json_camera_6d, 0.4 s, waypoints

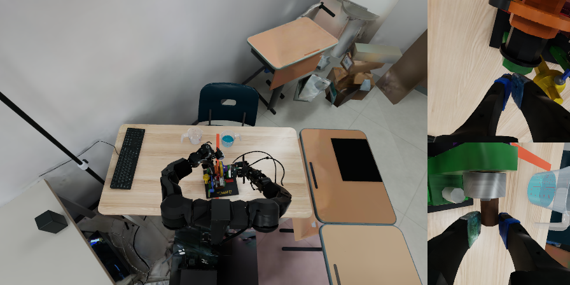R 129 135 1313, -44 -19 88, -6 -97 -24, 17. L -40 138 1246, -2 49 87, 38 81 -45, 0. Camera 1268, 2 -50 -87
{"right": {"position": [0.129, 0.135, 1.313], "rotation": [-0.896, 0.157, -0.416, -0.058, -0.969, -0.240], "gripper": 0.017}, "left": {"position": [-0.040, 0.138, 1.246], "rotation": [0.926, -0.321, 0.201, 0.378, 0.811, -0.446], "gripper": 0.000}}

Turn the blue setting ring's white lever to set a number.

{"right": {"position": [0.129, 0.145, 1.315], "rotation": [-0.895, 0.156, -0.417, -0.069, -0.974, -0.216], "gripper": 0.000}, "left": {"position": [-0.041, 0.149, 1.251], "rotation": [0.920, -0.332, 0.208, 0.391, 0.797, -0.461], "gripper": 0.000}}
